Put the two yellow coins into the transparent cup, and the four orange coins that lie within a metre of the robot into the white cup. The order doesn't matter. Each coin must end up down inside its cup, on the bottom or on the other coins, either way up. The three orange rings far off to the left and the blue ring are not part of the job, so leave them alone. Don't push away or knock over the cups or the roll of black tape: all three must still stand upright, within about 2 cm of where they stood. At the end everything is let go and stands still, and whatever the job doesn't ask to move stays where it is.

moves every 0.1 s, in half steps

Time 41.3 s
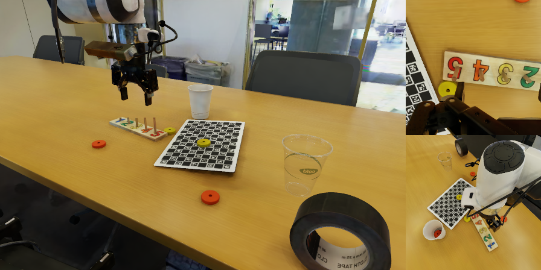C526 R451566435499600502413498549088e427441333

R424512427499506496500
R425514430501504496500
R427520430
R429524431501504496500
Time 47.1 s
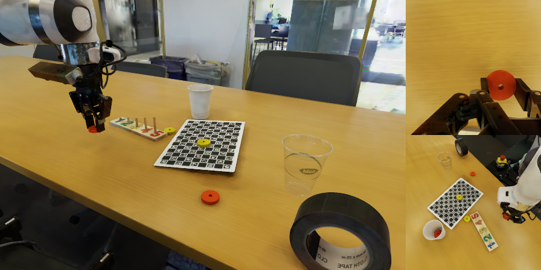C526 R428575415500600499414501551037e421435323

R516476514
R538464532503500499490
R556456547
R562458553503500499490
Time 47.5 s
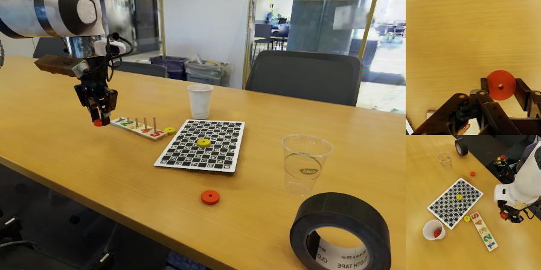C526 R432570418501600501414500551037e422434322

R570464560
R573472563
R576478567501500498490
R578486574
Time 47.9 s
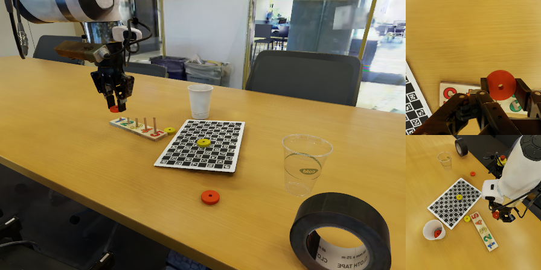C526 R442563425501600503414499551037e424435323

R579492576
R579494576500500500490
R581496579
R583496579
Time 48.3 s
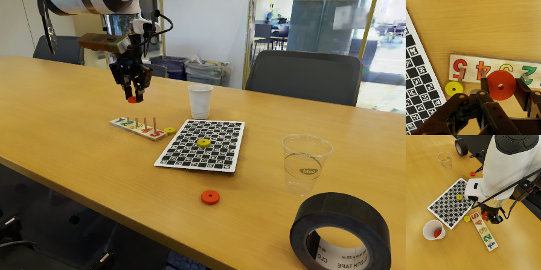C526 R452559433501600505414499551037e427437327

R583496579499500497490
R582496581
R582496581501498498490
R582496581
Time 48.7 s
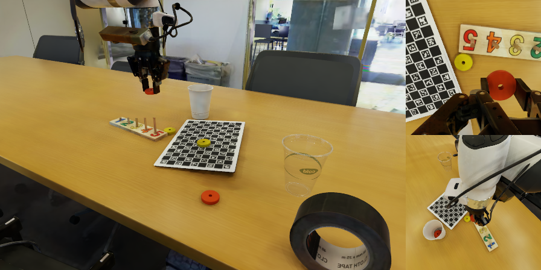C526 R464555443502600506414498551037e431442333

R584498580
R586498581499500497490
R586500583
R585502584501500496490
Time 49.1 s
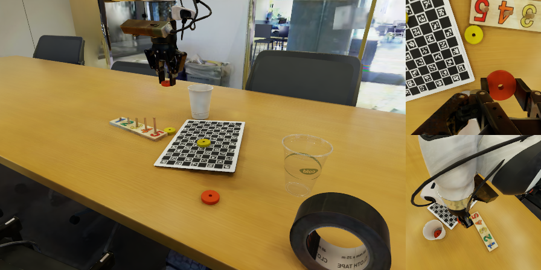C526 R475551451502600507414498551037e435447339

R585504584
R584506582
R584510582
R579514578499500497490
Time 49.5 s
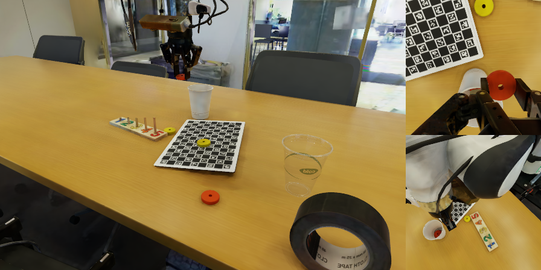C526 R486549460502600508414498551037e440455345

R572518574
R550522557
R544526551
R537528547499500496490
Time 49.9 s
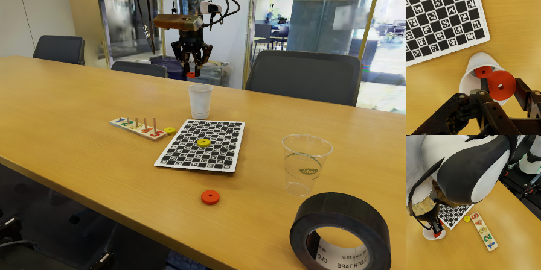C526 R493548466502600509414497551037e444463351

R536526544
R533526539
R527526531
R522530527
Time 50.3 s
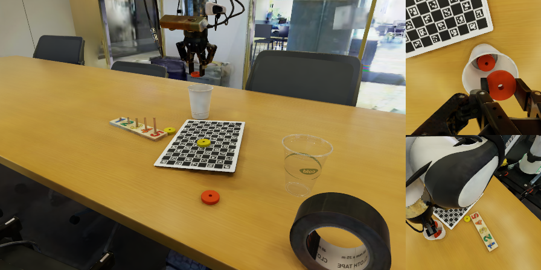C526 R497549469502600509414497551037e445468354

R519534524
R517536523
R517538523
R516536520
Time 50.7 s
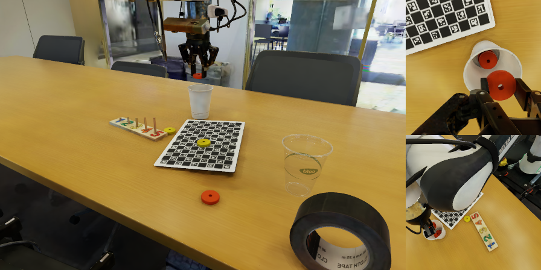C526 R498551470502600509414497551037e446471355

R513532517
R510528514
R508524513
R507522511
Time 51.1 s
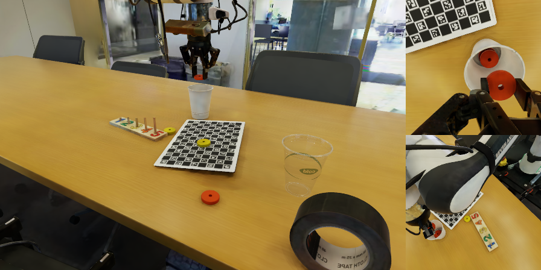C526 R499552471502600510414497551037e447473356

R505520510
R505522510
R505520510
R504514508
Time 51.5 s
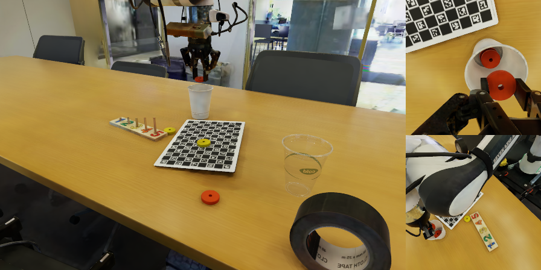C526 R499554472503600509414498551037e447475357

R502506507
hold
R500494500
R501494498
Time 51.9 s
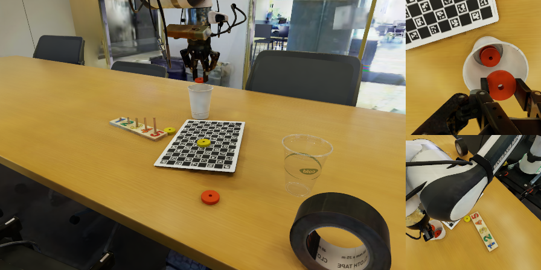C526 R499555473504600509414499551037e447477358

R501498496
R499500496
R499500496
R499500496
R499500496
R499500496
R499500496
R499500496
R499500496
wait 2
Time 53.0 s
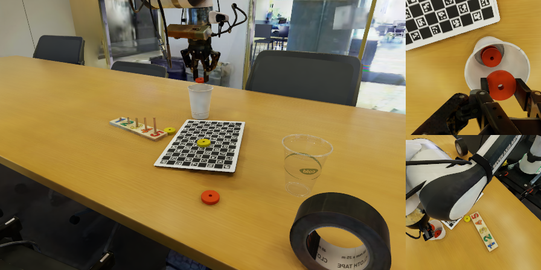C526 R500555473504600508414499551037e447477358

hold
R496496499
R498496499
hold
hold
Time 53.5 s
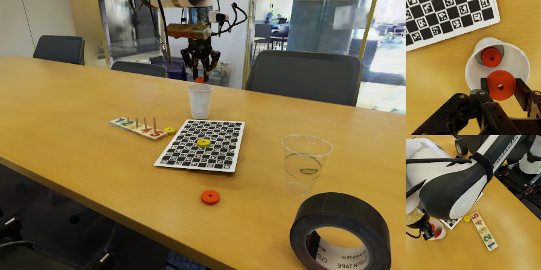C526 R500555472504600508414499551037e447477358

hold
hold
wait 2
R499524504
R499542504
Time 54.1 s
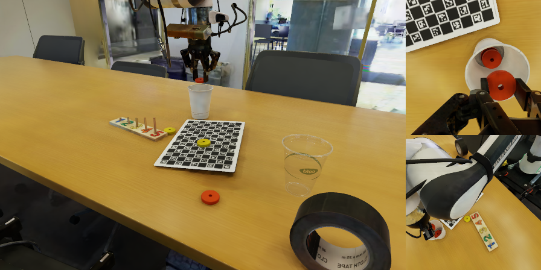C526 R500555472504600508414499551037e447476358

R499550504
R501552504
R504548508
R506544508
